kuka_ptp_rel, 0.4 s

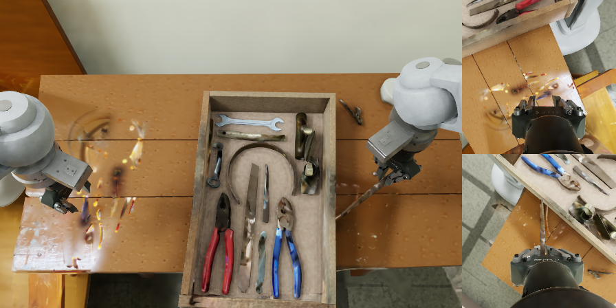R joints -122 -56 60 103 30 -6 -57, 405 -261 112, -10 -8 -99, 81 57 -13, 14. L joints 116 16 -67 -115 -7 12 75, 361 346 138, 0 0 -100, -91 42 0, 40. Camera 111 55 943, 40 0 -92, -1 -100 0

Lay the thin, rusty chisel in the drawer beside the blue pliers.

R: PTP_REL {A1 -1.02, A2 -10.68, A3 8.32, A4 12.24, A5 -12.50, A6 6.21, A7 1.31}
R: GRIP(0.0)
L: GRIP(40.4)
